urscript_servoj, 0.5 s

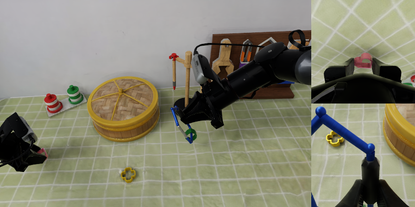R joints 13 118 -86 59 64 -101, 384 -30 132, -4 78 -63, 100 2 -3, 12. L joints 32 110 -59 -46 48 109, 355 371 40, 33 -39 -86, 73 68 -3, 34. Camera 18 20 539, 71 4 -70, -1 -100 -7
servoj([0.2327, 2.0586, -1.4950, 1.0321, 1.1119, -1.7636]) # right
rq_move(223) # right
servoj([0.5644, 1.9221, -1.0274, -0.8009, 0.8345, 1.9036]) # left
rq_move(168) # left

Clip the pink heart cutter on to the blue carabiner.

rq_move(255) # right
servoj([0.3954, 1.7523, -0.8733, -0.8827, 0.7811, 1.6839]) # left
rq_move(196) # left
